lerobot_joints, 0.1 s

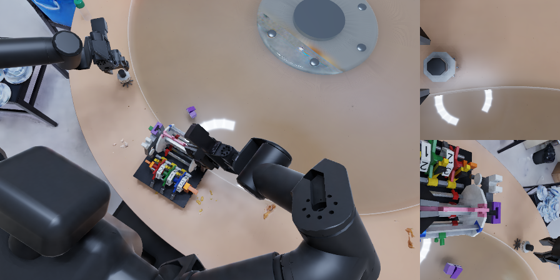R joints 51 -145 -18 -125 -75 -13 10, 324 -51 217, -1 71 -71, 100 1 0, 6. L joints 97 113 75 -97 151 5 62, 467 390 122, 19 18 -96, 69 -72 0, 52. Camera 162 -221 1010, 26 16 -95, 52 -85 0
{"right_j1.pos": 51.4, "right_j2.pos": -144.6, "right_j3.pos": -17.7, "right_j4.pos": -125.0, "right_j5.pos": -75.3, "right_j6.pos": -12.7, "right_j7.pos": 10.2, "right_grip.pos": 6, "left_j1.pos": 97.2, "left_j2.pos": 112.5, "left_j3.pos": 74.7, "left_j4.pos": -96.9, "left_j5.pos": 150.6, "left_j6.pos": 5.5, "left_j7.pos": 62.3, "left_grip.pos": 49}

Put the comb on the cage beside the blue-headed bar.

{"right_j1.pos": 52.4, "right_j2.pos": -144.7, "right_j3.pos": -17.7, "right_j4.pos": -124.5, "right_j5.pos": -74.9, "right_j6.pos": -13.0, "right_j7.pos": 10.0, "right_grip.pos": 0, "left_j1.pos": 97.2, "left_j2.pos": 112.5, "left_j3.pos": 74.7, "left_j4.pos": -96.9, "left_j5.pos": 150.6, "left_j6.pos": 5.5, "left_j7.pos": 62.3, "left_grip.pos": 49}
